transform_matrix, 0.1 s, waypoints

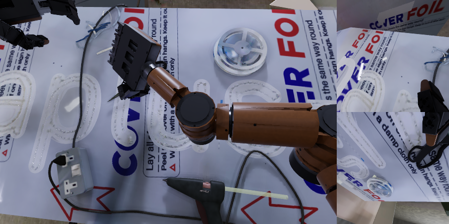R 505 -61 50, 25 -37 -89, -94 -32 -13, 63, tips -95 -73 150, -112 -136 155, -89 -155 153, -37 -91 42, -19 -109 35. L 584 238 136, 14 25 -96, 90 -43 2, 98, tips -94 63 158, -137 165 149, -114 188 147, -37 91 41, -19 109 34. Camera 227 -194 558, 24 9 -97, 8 -99 -7
right matrix: 0.235 -0.939 0.253 0.505 -0.873 -0.318 -0.369 -0.061 0.427 -0.134 -0.894 0.050; gripper: 0.063; thumb: -0.095 -0.073 0.150; index: -0.112 -0.136 0.155; middle: -0.089 -0.155 0.153; ring: -0.037 -0.091 0.042; little: -0.019 -0.109 0.035
left matrix: 0.411 0.901 0.141 0.584 0.865 -0.434 0.254 0.238 0.290 0.018 -0.957 0.136; gripper: 0.098; thumb: -0.094 0.063 0.158; index: -0.137 0.165 0.149; middle: -0.114 0.188 0.147; ring: -0.037 0.091 0.041; little: -0.019 0.109 0.034

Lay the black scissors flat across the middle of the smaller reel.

right matrix: 0.242 -0.936 0.255 0.505 -0.871 -0.326 -0.368 -0.059 0.428 -0.133 -0.894 0.049; thumb: -0.095 -0.072 0.150; index: -0.113 -0.137 0.155; middle: -0.089 -0.156 0.152; ring: -0.038 -0.091 0.042
left matrix: 0.410 0.901 0.143 0.584 0.864 -0.434 0.254 0.238 0.291 0.019 -0.957 0.137; thumb: -0.094 0.063 0.157; index: -0.138 0.166 0.149; middle: -0.115 0.188 0.147; ring: -0.037 0.091 0.042
